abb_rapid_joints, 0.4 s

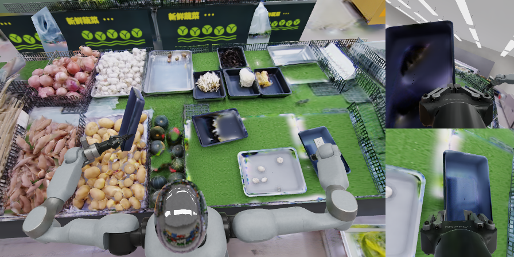R joints 34 6 -95 64 54 -37 -21, 422 -807 94, 34 -35 -87, 9 -91 40, 43. L joints 43 -12 9 -81 -89 8 64, 516 274 313, 42 -91 -2, -83 -39 41, 3. Camera -128 -30 1363, 53 -2 -85, -6 -100 -1
T_ROB_R: MoveAbsJ [33.8,5.5,-95.2,64.2,53.7,-37.3,-21.0], vmax, fine, tool0;
T_ROB_R: g_MoveTo 43.3;
T_ROB_L: MoveAbsJ [42.9,-12.3,8.8,-81.2,-89.1,8.1,64.4], vmax, fine, tool0;
T_ROB_L: g_MoveTo 2.8;

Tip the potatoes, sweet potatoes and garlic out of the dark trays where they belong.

T_ROB_R: g_MoveTo 44.0;
T_ROB_L: MoveAbsJ [41.3,-7.2,10.7,-96.2,-68.3,5.8,54.2], vmax, fine, tool0;
T_ROB_L: g_MoveTo 0.0;
